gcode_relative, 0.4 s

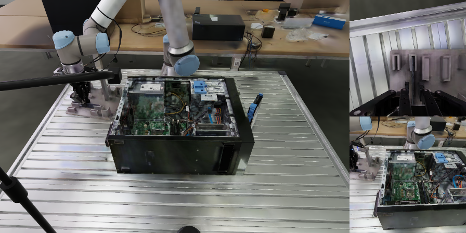R 283 -400 34, -1 0 -100, -99 17 1, 22. Camera 1095 35 688, -75 -2 -67, -3 100 0

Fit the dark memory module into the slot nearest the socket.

G91 G1 X-0.4 Y0.0 Z0.8 A0.0 B0.0 C0.0 S0.2
